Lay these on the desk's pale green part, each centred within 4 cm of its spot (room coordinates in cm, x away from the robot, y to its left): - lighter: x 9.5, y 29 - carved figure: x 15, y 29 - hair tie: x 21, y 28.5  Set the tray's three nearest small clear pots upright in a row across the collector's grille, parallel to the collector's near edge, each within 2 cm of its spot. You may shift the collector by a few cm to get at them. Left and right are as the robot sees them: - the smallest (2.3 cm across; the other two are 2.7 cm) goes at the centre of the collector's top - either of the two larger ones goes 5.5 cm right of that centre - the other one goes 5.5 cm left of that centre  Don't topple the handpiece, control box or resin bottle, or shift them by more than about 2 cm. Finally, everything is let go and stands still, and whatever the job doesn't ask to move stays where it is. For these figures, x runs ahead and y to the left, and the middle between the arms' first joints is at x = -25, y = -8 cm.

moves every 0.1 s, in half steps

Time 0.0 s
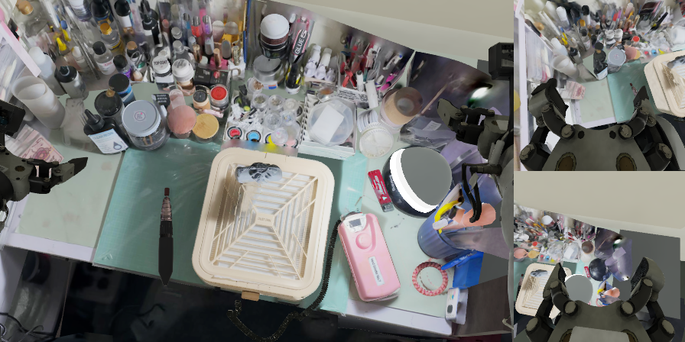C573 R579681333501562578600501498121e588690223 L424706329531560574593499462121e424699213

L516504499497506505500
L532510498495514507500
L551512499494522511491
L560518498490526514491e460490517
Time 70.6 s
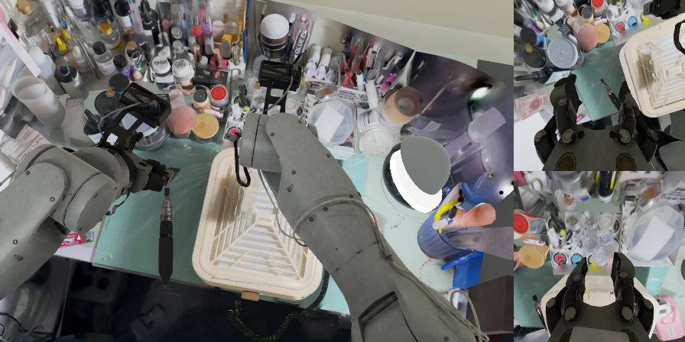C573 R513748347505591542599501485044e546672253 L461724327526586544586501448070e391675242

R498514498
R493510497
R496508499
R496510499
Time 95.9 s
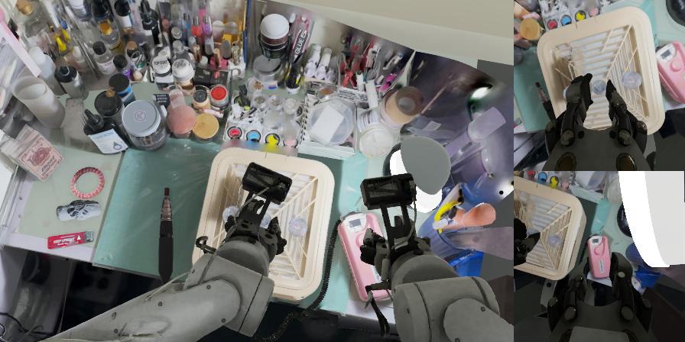C573 R550722297492583555599500514036e611676208 L505738306519579558592506462027e422694237

L502500498500500498507
hold
hold
hold
L502478500
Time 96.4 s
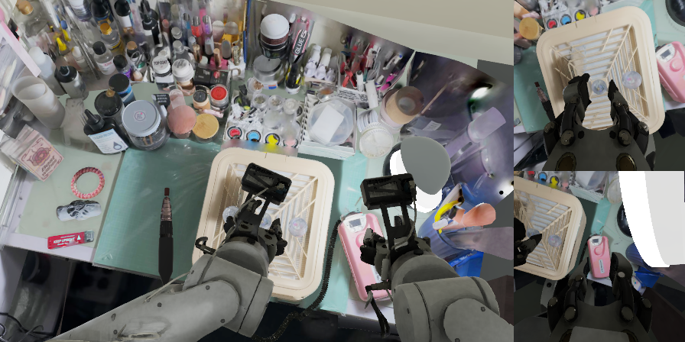C573 R550722297492583555599500514036e611676208 L506738306519580557592505461031e422694237

L502458500
L497444496502502498500
L494442487501504496500e490502490
L488448476501506492508e481506473
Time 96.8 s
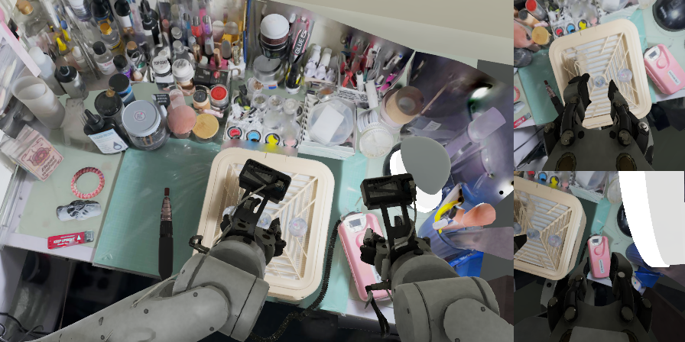C573 R550722297492583555599500514036e611676208 L505727304523579557591503459032e420693237

L485458462498506486508
L481462459496504490512
L481460461499504494508
L487462470499502496510
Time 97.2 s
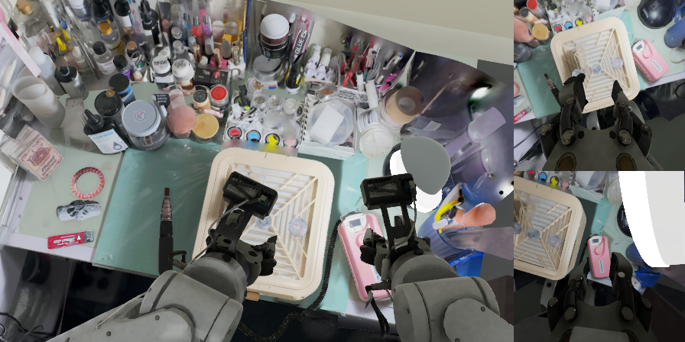C573 R550722297492583555599500514036e611676208 L502719296529579554590497456046e414693233

L488470476500500498506
L494482489e498504488
L497494496e502504487
hold
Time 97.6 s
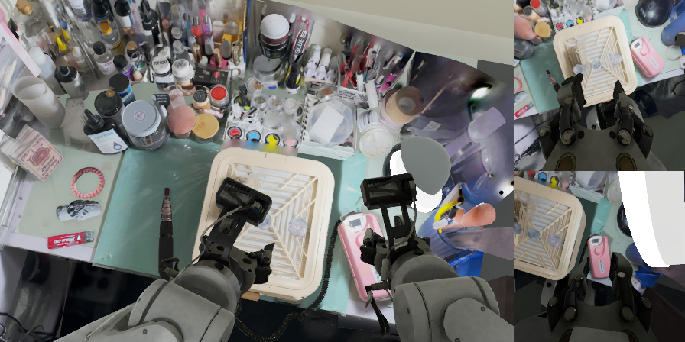C573 R550722297492583555599500514036e611676208 L501717293530578554590497456050e413693231

hold
hold
hold
hold
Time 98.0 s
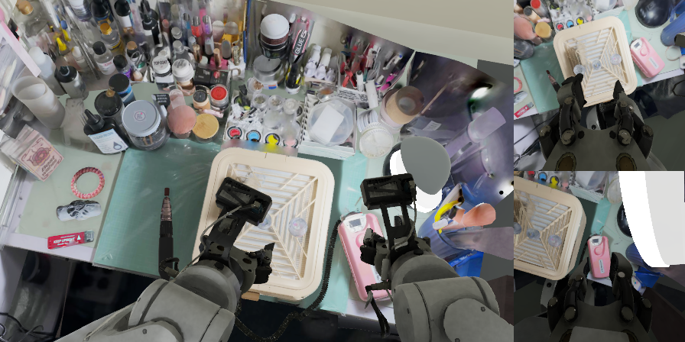C573 R550722297492583555599500514036e611676208 L501716293530578554590497456050e413693231

hold
hold
hold
hold
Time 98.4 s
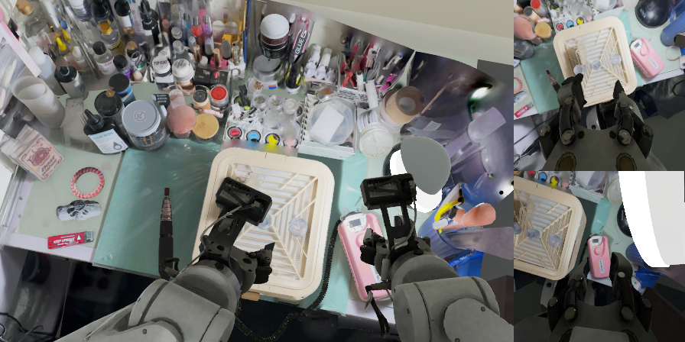C573 R550722297492583555599500514036e611676208 L501716293530578555590497456050e413693231

hold
hold
hold
hold
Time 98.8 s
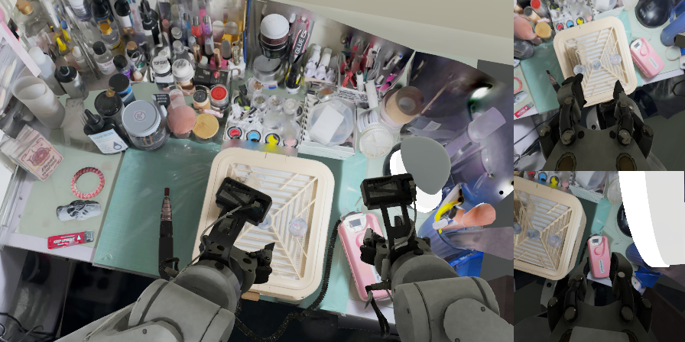C573 R550722297492583555599500514036e611676208 L501716293530578555590497456050e413693231

done
